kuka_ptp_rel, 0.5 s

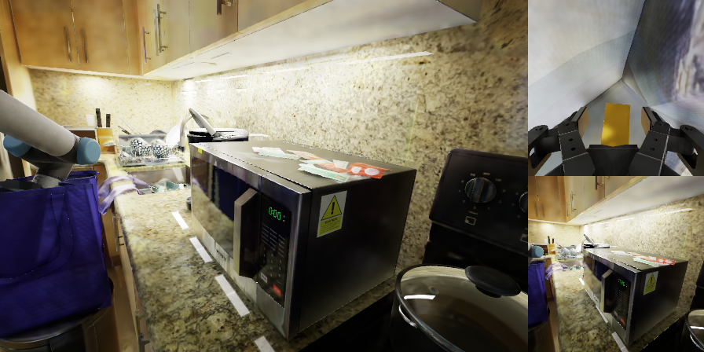R joints -140 -44 76 -83 -85 184, 328 479 2, -54 -35 -77, -56 83 2, 60. Camera 325 -457 403, 71 65 -27, 69 -73 5

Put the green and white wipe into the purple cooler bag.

PTP_REL {A1 -0.18, A2 -13.70, A3 8.85, A4 -9.15, A5 -9.60, A6 -20.80}
GRIP(60.2)
